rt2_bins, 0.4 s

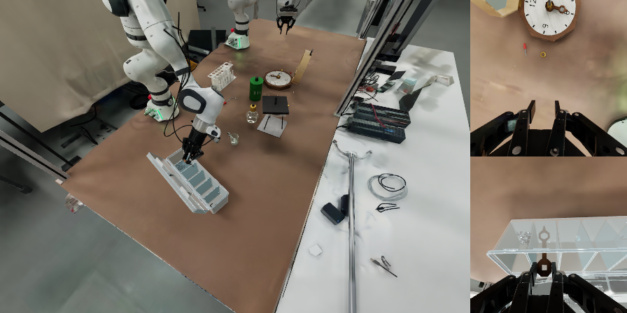R 394 -805 112, -20 -61 -76, 95 -31 0, 30. L 404 420 230, 0 -1 -100, -93 -36 0, 38. Camera 852 -1125 857, -29 49 -82, 88 48 -2

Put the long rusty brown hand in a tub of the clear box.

0 129 128 129 128 128 129 132 128 128 128 128 128 128 145
